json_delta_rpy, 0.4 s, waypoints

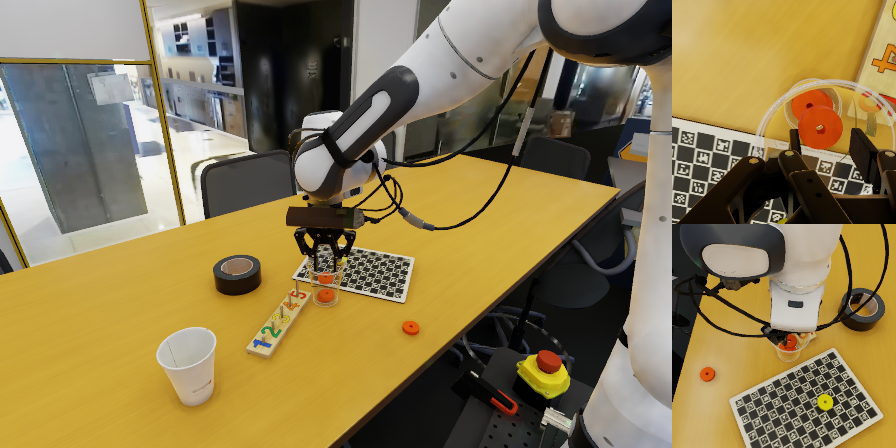R 566 -29 94, -3 0 -100, 81 59 -3, 42. Camera 106 463 527, 60 -68 -43, -74 -67 2

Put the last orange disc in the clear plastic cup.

{"arm": {"position": {"x": -0.9, "y": -0.3, "z": 17.2}, "rotation": {"roll": 0.1, "pitch": -1.6, "yaw": 0.0}, "grip": 0.57}}
